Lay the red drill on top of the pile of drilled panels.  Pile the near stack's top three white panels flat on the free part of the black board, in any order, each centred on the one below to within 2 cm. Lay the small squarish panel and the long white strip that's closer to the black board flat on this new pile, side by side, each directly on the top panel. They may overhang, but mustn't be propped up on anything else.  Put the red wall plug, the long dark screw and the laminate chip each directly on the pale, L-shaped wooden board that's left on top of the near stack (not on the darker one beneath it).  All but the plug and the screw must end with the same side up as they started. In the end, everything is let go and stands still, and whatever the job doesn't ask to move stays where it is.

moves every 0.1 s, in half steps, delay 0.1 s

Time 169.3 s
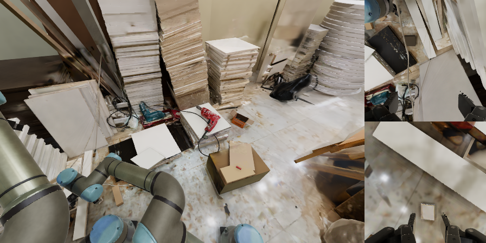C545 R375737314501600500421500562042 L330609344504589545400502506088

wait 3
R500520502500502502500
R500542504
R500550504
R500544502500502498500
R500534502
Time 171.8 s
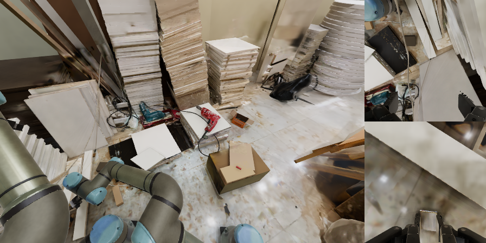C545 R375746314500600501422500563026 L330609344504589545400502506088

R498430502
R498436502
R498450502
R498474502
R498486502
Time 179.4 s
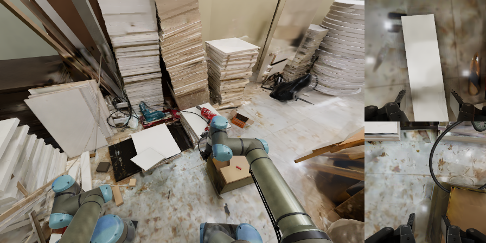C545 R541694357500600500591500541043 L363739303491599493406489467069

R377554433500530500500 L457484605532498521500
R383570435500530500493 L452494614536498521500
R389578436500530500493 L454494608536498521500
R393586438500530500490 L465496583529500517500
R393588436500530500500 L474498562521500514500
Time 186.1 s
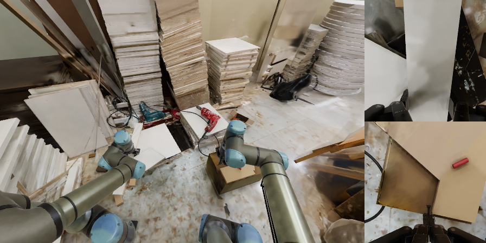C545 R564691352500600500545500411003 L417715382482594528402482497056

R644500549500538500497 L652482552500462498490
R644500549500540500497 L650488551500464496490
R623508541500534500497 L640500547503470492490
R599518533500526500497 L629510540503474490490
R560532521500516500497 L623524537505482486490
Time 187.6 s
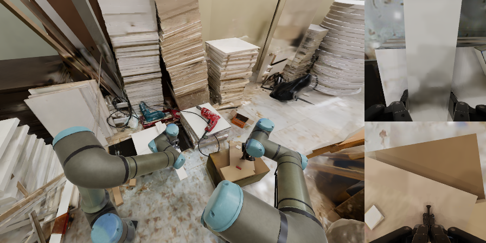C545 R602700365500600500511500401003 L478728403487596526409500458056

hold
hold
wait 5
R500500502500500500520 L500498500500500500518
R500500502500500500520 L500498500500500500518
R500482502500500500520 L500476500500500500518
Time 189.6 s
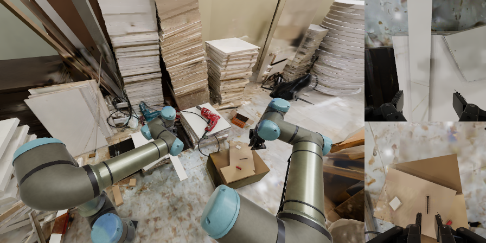C545 R604670365500600500511500401023 L474693401487596526409499458075

R502488500 L496488502
hold
hold
hold
hold
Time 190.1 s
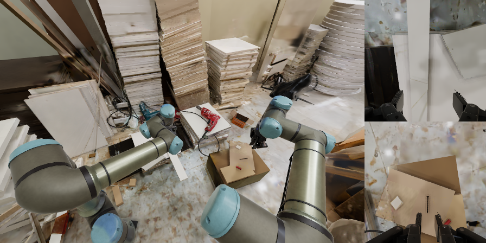C545 R605668365500600500511500401023 L473691401487596526409499458075

hold
hold
hold
hold
hold
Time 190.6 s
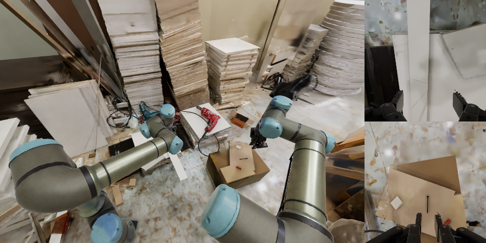C545 R605668365500600500511500401023 L473691401487596526409499458075

hold
hold
hold
hold
hold
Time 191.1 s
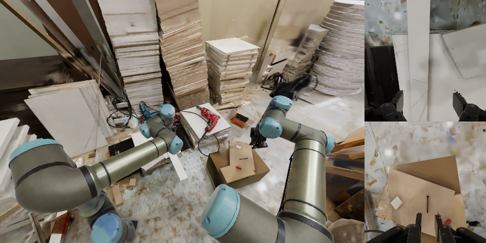C545 R605668365500600500511500401023 L473691401487596526409499458075

done
